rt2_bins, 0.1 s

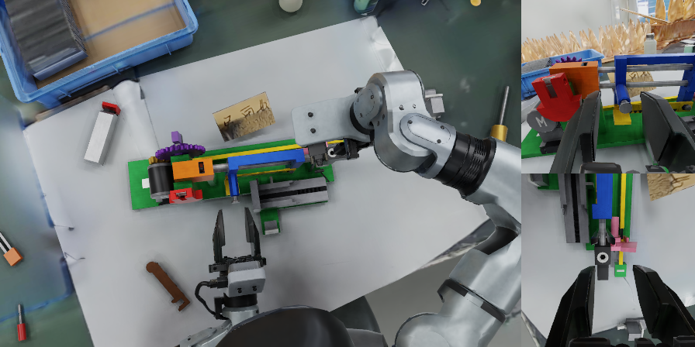R 286 -151 157, 5 21 -98, 98 -17 2, 31. L 227 22 110, 97 -22 8, -21 -96 -17, 33. Camera 155 4 824, 17 -5 -98, -30 -95 0

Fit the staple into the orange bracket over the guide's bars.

0 130 128 131 130 127 127 155 128 128 129 130 125 126 149
